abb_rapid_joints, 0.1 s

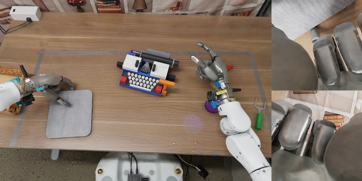R joints -56 -34 -19 -84 38 19 0, 624 -195 180, 45 89 7, -84 39 38, 95, tips -78 -111 229, -76 -226 228, -30 -138 134, -6 -138 134, 8 -149 123. L joints 44 53 20 -75 21 -27 -31, 518 312 22, -23 -28 -93, 97 1 -24, 68, tips -74 126 222, -75 209 223, -35 150 122, -17 156 123, 5 158 114. Camera 182 13 778, 44 1 -90, 1 -100 -1
T_ROB_R: MoveAbsJ [-56.4,-34.1,-18.6,-84.3,38.0,18.8,-0.1], vmax, fine, tool0;
T_ROB_R: g_MoveTo 95.0;
T_ROB_R: Set_thumb [-77.7,-111.3,229.1];
T_ROB_R: Set_index [-75.7,-226.2,227.7];
T_ROB_R: Set_middle [-30.0,-138.3,133.5];
T_ROB_R: Set_ring [-6.1,-138.1,134.5];
T_ROB_R: Set_little [8.0,-149.1,123.0];
T_ROB_L: MoveAbsJ [43.9,53.0,19.9,-74.5,20.7,-26.5,-30.8], vmax, fine, tool0;
T_ROB_L: g_MoveTo 68.1;
T_ROB_L: Set_thumb [-74.5,126.2,222.4];
T_ROB_L: Set_index [-75.4,209.1,223.2];
T_ROB_L: Set_middle [-35.2,150.2,122.3];
T_ROB_L: Set_ring [-16.6,155.7,122.7];
T_ROB_L: Set_little [4.8,158.4,113.9];

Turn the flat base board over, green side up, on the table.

T_ROB_L: MoveAbsJ [51.0,55.9,17.0,-82.2,19.3,-23.0,-29.8], vmax, fine, tool0;
T_ROB_L: g_MoveTo 70.7;
T_ROB_L: Set_thumb [-74.1,127.0,222.5];
T_ROB_L: Set_index [-75.2,208.7,223.2];
